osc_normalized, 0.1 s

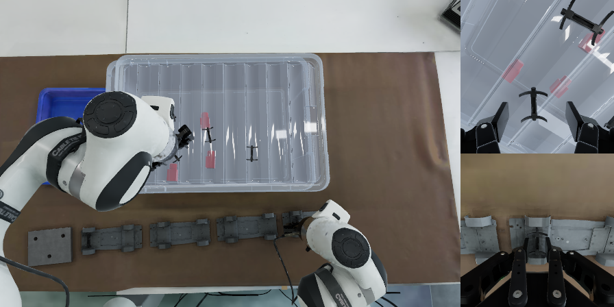R 326 -209 26, -1 1 -100, 7 -100 -2, 29. L 540 157 196, -2 -3 -100, 61 -79 1, 69. Camera 444 8 858, 14 0 -99, -1 -100 0

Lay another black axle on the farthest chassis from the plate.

[0.001, 0.000, -0.002, 0.000, 0.000, 0.000, 1.00, 0.000, 0.000, 0.000, 0.000, 0.000, 0.000, -0.59]
